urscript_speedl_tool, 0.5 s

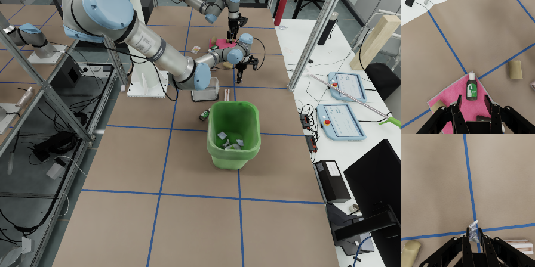R 255 972 1114, 0 100 0, -18 0 -98, 27. L 245 916 1518, 9 99 -6, -57 0 -82, 61. Camera 1021, -1 82 57, 100 1 0

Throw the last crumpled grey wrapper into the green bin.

speedl(in_tool([0.136, 0.240, -0.149, -0.06, 0.03, 0.68]), a=5) # right
rq_move(231) # right
speedl(in_tool([0.000, 0.000, 0.000, 0.00, 0.00, 0.00]), a=5) # left
rq_move(79) # left
